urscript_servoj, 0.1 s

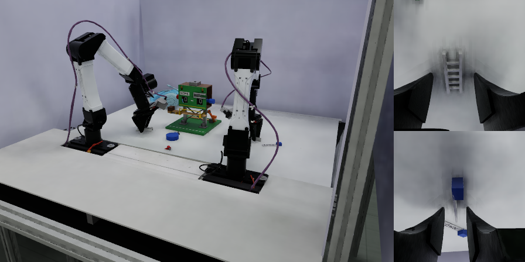R joints 12 113 75 -52 0 -66, 338 -267 16, -1 -1 -100, 98 -21 -1, 30. L joints -16 84 42 -36 18 54, 230 212 16, 11 -35 -93, -95 -30 0, 58. Camera -878 -591 513, 84 41 -36, 44 -90 0
servoj([0.2015, 1.9709, 1.3136, -0.9160, 0.0038, -1.1513]) # right
rq_move(175) # right
servoj([-0.2858, 1.4584, 0.7367, -0.6292, 0.3154, 0.9469]) # left
rq_move(100) # left

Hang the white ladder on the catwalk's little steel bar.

servoj([0.2014, 1.9711, 1.3141, -0.9168, 0.0040, -1.1424]) # right
rq_move(176) # right
servoj([-0.2847, 1.4566, 0.7269, -0.6222, 0.3097, 0.9516]) # left
rq_move(111) # left
